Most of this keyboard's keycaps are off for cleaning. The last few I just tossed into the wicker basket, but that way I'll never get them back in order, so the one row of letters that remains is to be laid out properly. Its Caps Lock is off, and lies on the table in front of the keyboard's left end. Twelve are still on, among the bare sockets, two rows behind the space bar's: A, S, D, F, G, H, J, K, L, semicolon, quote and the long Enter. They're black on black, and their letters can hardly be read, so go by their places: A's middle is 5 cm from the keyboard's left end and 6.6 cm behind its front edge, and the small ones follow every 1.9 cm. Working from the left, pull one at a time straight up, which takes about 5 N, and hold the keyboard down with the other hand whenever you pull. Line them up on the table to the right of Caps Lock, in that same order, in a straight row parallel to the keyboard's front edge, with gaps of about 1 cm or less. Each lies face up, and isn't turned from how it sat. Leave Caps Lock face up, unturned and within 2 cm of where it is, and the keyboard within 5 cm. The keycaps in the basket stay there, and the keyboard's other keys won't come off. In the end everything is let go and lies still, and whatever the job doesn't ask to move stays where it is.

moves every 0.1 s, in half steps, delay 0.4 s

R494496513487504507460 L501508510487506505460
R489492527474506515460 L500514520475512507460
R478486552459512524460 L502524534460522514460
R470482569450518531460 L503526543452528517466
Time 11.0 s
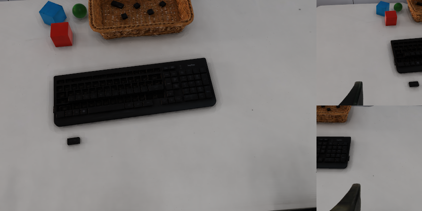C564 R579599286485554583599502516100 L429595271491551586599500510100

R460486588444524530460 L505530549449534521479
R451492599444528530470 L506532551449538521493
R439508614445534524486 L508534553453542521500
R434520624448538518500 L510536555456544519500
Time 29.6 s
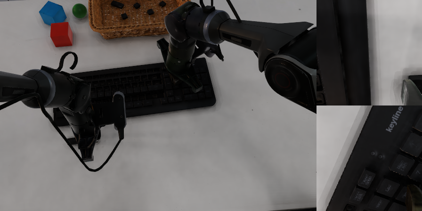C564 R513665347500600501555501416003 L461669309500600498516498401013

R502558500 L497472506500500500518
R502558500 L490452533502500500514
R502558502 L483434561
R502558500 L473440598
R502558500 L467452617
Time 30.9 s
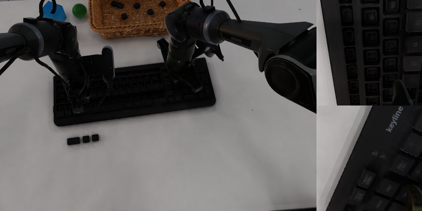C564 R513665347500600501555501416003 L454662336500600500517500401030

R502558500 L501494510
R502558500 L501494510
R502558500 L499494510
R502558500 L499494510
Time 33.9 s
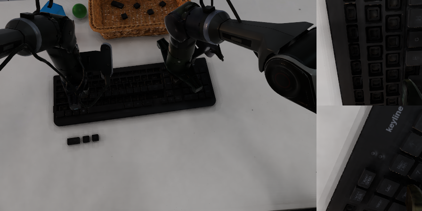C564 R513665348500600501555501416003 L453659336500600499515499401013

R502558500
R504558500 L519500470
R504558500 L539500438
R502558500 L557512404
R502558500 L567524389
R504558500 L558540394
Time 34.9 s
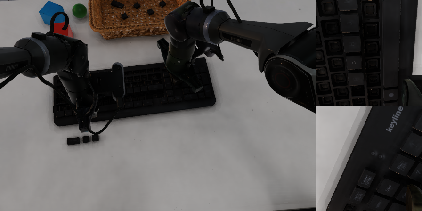C564 R513665348500600501555501416003 L462660320500600497515497401013

R504558500 L500528496
R504558500 L499522494
R502558500 L499516494
R502558500 L499514494
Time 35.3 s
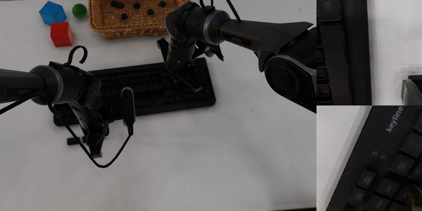C564 R513665348500600501555501416003 L466666311500600498515498401013

R504558500 L499514494
R504558500 L499514494
R504558500 L499512494
R502558500 L499510494
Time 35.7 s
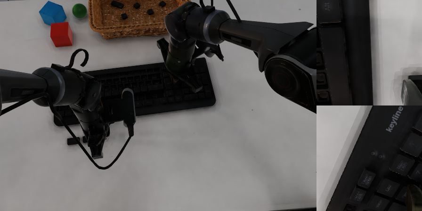C564 R513665348500600501555501416003 L466667311501600499516499401013

R502558500 L498506496
R502558500
R504558500
R504558500
R502558500
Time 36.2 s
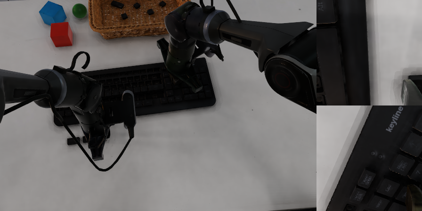C564 R513665348500600501555501416003 L466668310501600499516499401013

R502558500 L500486504500500502518
R504558500 L497472506500500502518
R504558500 L490452533500500500514
R504558500 L483434561
R502558500 L471440597
R502558500 L461452618
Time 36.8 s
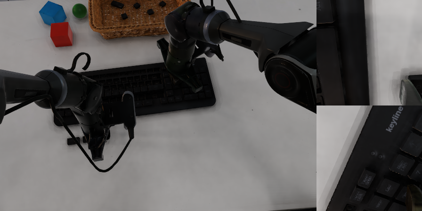C564 R513665348500600501555501416003 L466668310500600499516499401023

R504558500 L461478614
R504558500 L463498599
R502558500 L475514560
R502558500 L487522529
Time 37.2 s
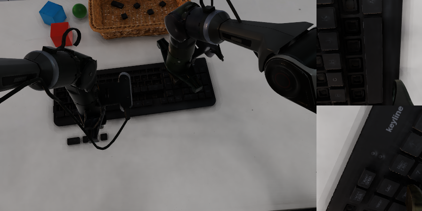C564 R513665348500600501555501416003 L464661321500600500516500401030

R504558500 L495520508
R502558500 L500514504
R504558500 L501504506
R504558500 L501498508
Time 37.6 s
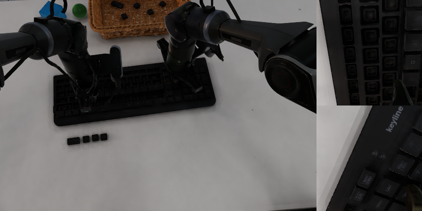C564 R513665348500600501555501416003 L458662336500600500516500401030

R502558500 L501494508
R502558500 L501494508
R504558500 L501494508
R504558500 L501494508
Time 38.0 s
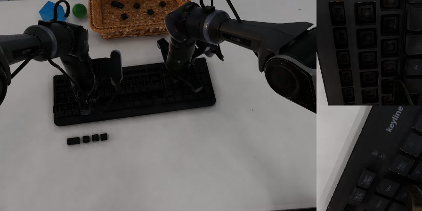C564 R513665348500600501555501416003 L458665335499600498515498401030

R502558500 L501494508
R502558500 L501496506
R504558500 L500496504
R504558500
R502558500
R502558500
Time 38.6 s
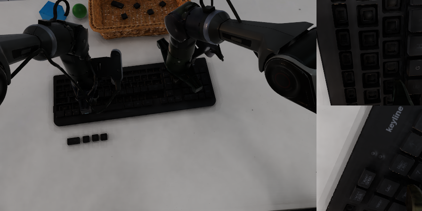C564 R513665348500600501555501416003 L458664336500600498515498401030

R504558500
R504558500 L500500500500500502469
R504558500 L500500500500500502469
R502558500 L500500500500500502484
R502558500 L500500500500500500487
R502558500 L500500500500500500487
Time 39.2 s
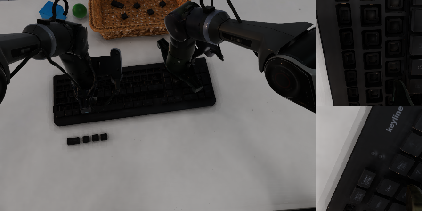C564 R513665348500600501555501416003 L458664336500600498515498401023

R504558500 L500500500500500502487
R504558500 L500478500
R504558500 L500456500
R502558500 L500460500
R502558500 L500464500
R504558500 L500482498
R504558500 L499494494
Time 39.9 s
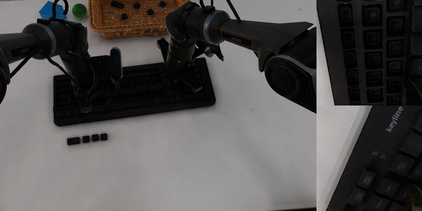C564 R513665348499600501555501416003 L458664337500600498516498401013

R504558500 L499496494
R502558500 L499496494
R502558500 L499496494
R502558500 L500496496
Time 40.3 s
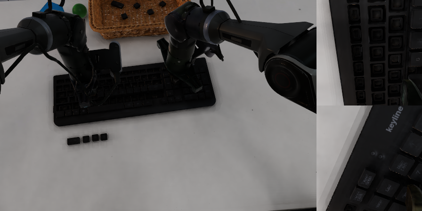C564 R513665348499600501555501416003 L458659338500600499516499401013

R504558500 L500498496
R504558500
R504558500
R502558500
R502558500
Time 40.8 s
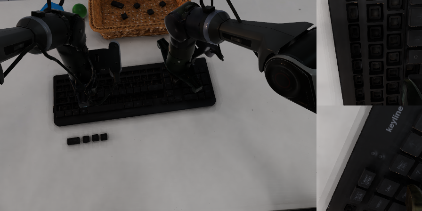C564 R513665348499600501555501416003 L458659337500600499516499401013

R504558500 L520502468
R504558500 L541500438
R504558500 L560510408
R502558500 L570518397
R502558500 L561534404
R504558500 L552546415504498496490
R504558500 L531546453504498496490
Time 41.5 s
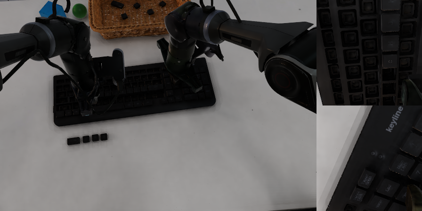C564 R513665348499600501555501416003 L461659329498600496515496401013

R502558500 L516540482506498497490
R502558500 L508530501504498496490
R504558500 L504526504
R504558500 L502518504
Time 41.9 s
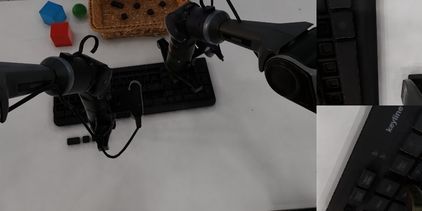C564 R513665348499600501555501416003 L470664312498600496515496401013

R504558500 L502514504
R502558500 L502510504
R502558500 L502510502
R504558500 L502510504
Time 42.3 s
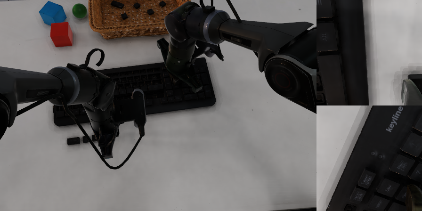C564 R513665348499600501555501416003 L471667311499600497515498401013

R504556500 L502510504
R502558500 L500508502
R502558500 L500504502
R504558500
R504558500
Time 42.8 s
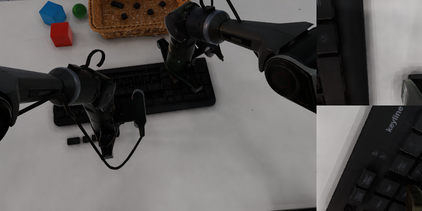C564 R513665348499600501555501416003 L471668311499600497515498401013

R502558500
R502558500 L500486502500500500518
R504558500 L497472506500500500518
R504558500 L489454531500500500514
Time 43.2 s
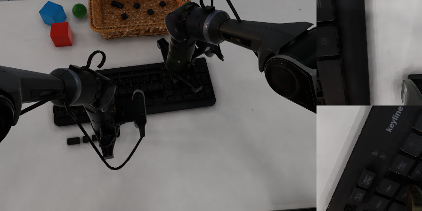C564 R513665348499600501555501416003 L472669311499600498515498401013

R504558500 L482436558
R502558500 L471440595
R502558500 L463452615
R504558500 L462476612
R504558500 L461498596
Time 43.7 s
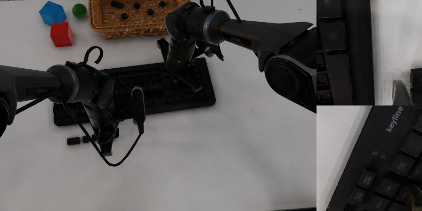C564 R513665348499600501555501416003 L471666313499600498515498401030

R504558500 L476514558
R502558500 L489522527
R502558500 L499520506
R502558500 L502514502
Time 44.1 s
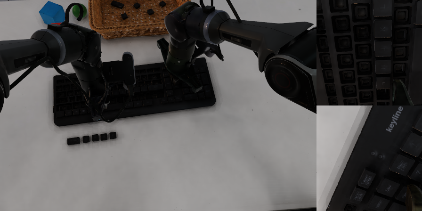C564 R513665348499600501555501416003 L465660332500600500516500401030

R504558500 L504504504
R504558500 L503498506
R504558500 L503496506
R502558500 L503494506
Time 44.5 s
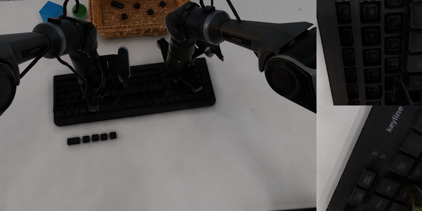C564 R513665348499600501555501416003 L462664337499600497515498401030

R502558500 L503494506
R504558500 L503494506
R504558500 L503496506
R502558500 L502498504
R502558500
R504558500
